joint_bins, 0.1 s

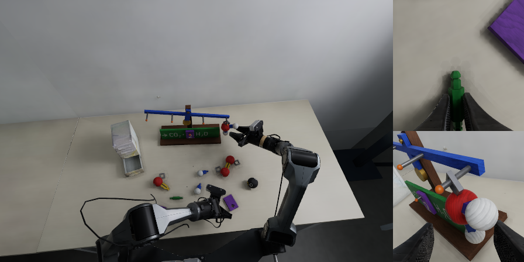R joints -18 123 -61 -79 -66 53, 466 -242 134, 63 74 -22, 67 -67 -32, 59. L joints -75 122 -76 8 42 -56, 136 -90 15, 18 -8 -98, -42 -91 -1, 13. Camera -87 -25 983, 56 -3 -83, -9 -100 -3

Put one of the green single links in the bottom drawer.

128 128 128 128 128 128 152 129 125 127 128 132 129 0
